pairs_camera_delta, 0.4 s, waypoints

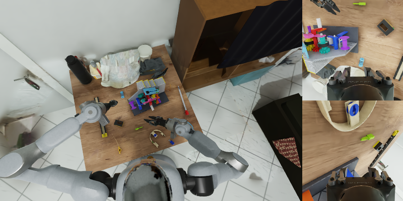R -28 133 1228, -79 -16 59, -61 26 -75, 55. L -237 20 1080, 19 -14 97, -84 48 24, 36. Camera 1264, -1 -36 -93

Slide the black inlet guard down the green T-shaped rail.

R: position x=-81 y=+28 z=+10 rotation rx=+14.7 ry=+2.3 rz=-14.4 grip=+1 | L: position x=-91 y=+7 z=-5 rotation rx=-1.4 ry=+7.2 rz=-2.6 grip=+1
